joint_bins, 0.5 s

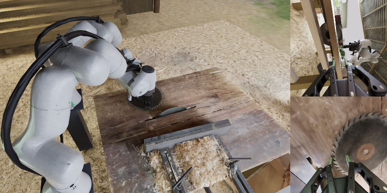R joints 47 32 -10 -119 21 153 -144, 483 62 13, 2 10 -99, 25 96 10, 51. L joints 27 68 8 -85 -66 71 70, 515 352 3, 2 -100 0, 0 0 100, 36. Camera 228 -650 899, 22 66 -72, 95 -32 0

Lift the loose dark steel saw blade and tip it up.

131 133 128 137 127 124 133 146 128 128 128 128 128 128 128 104
